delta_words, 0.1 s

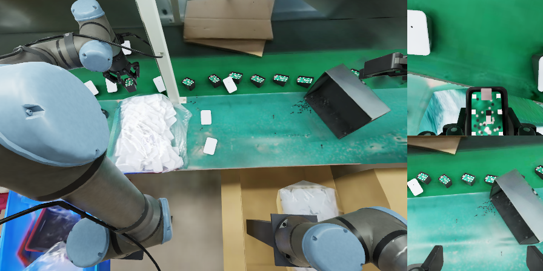R 380 349 279, 3 89 46, 100 0 -5, 87. L -325 655 503, 0 100 0, 96 0 28, 42. Camera 765, -2 93 37, 100 2 0

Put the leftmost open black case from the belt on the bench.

R right 0 open 1 L right 16 up 10 near 66 cw 7 close 41
